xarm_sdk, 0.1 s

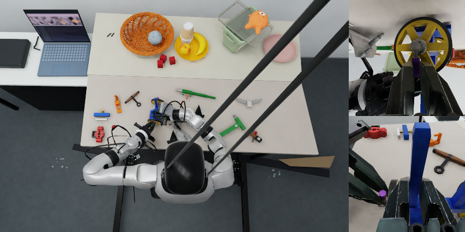R 286 133 76, 11 93 -35, 99 -12 0, 10. L 246 135 58, 73 -46 -51, 53 85 -1, 7. Camera -37 39 1046, 31 0 -95, 1 -100 1
right.set_servo_cartesian([285.7, 132.7, 76.2, -179.4, -69.6, 82.7])
right.set_gripper_position(103)
left.set_servo_cartesian([245.7, 134.6, 57.9, -178.3, 59.3, 149.7])
left.set_gripper_position(75)

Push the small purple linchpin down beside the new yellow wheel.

right.set_servo_cartesian([285.6, 132.7, 76.1, -179.7, -69.6, 83.0])
right.set_gripper_position(0)
left.set_servo_cartesian([245.8, 134.4, 58.1, -177.9, 60.0, 150.2])
left.set_gripper_position(0)
